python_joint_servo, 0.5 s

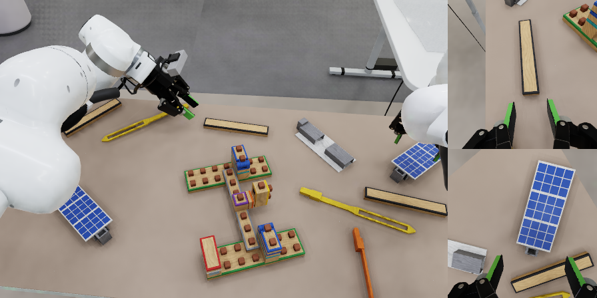R joints -16 -1 15 -127 -11 135 41, 562 -450 108, 15 -14 -98, -57 -82 3, 88. L joints -29 45 30 -76 -70 103 117, 706 125 57, -7 -70 -71, -99 10 0, 48. Camera 7 -29 738, 63 5 -77, 8 -100 0
right.servo_j([-0.278, -0.012, 0.260, -2.222, -0.191, 2.357, 0.717])
right.gripper.move(0.088)
left.servo_j([-0.514, 0.789, 0.520, -1.322, -1.222, 1.796, 2.044])
left.gripper.move(0.048)

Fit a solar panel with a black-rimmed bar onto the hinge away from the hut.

right.servo_j([-0.286, 0.068, 0.236, -2.176, -0.239, 2.377, 0.924])
left.gripper.move(0.049)
